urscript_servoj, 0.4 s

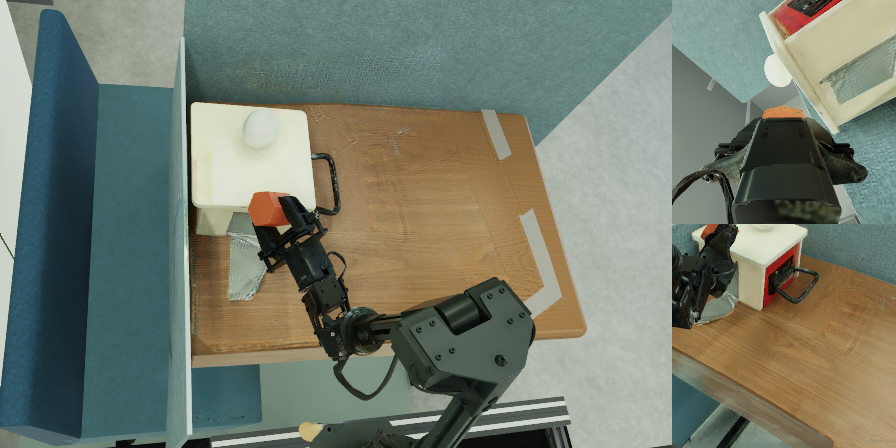R joints 21 15 61 -1 -79 125, 310 123 139, 92 39 4, -20 54 -82, 39. Camera -6 251 788, 41 -27 -87, -10 -96 25
servoj([0.3667, 0.2577, 1.0717, -0.0203, -1.3767, 2.1829])
rq_move(78)

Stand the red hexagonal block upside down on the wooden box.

servoj([0.6055, 0.3119, 0.9006, 0.5131, -1.3325, 2.6885])
rq_move(255)
